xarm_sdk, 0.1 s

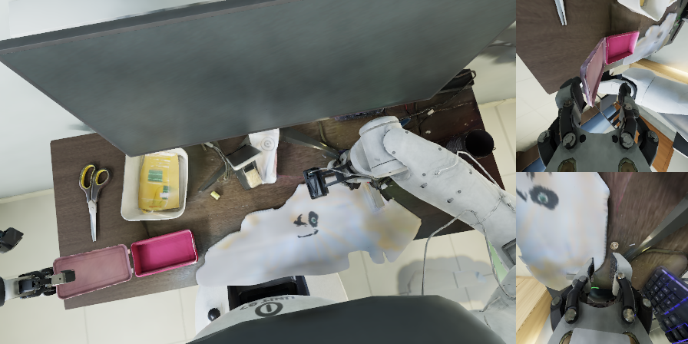R 331 -239 64, -1 14 -99, 100 9 0, 27. L 217 436 140, 1 -64 -77, 3 -77 64, 60. Camera 218 -3 902, 19 -4 -98, -20 -98 0
right.set_servo_cartesian([331.2, -238.7, 63.9, 179.9, -8.0, 95.1])
right.set_gripper_position(191)
left.set_servo_cartesian([217.3, 436.0, 140.1, 140.1, 0.7, 1.9])
left.set_gripper_position(426)

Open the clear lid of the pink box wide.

right.set_servo_cartesian([331.2, -238.7, 64.0, 179.9, -8.0, 95.1])
left.set_servo_cartesian([220.8, 449.8, 120.2, 138.1, -0.2, 2.5])
left.set_gripper_position(421)
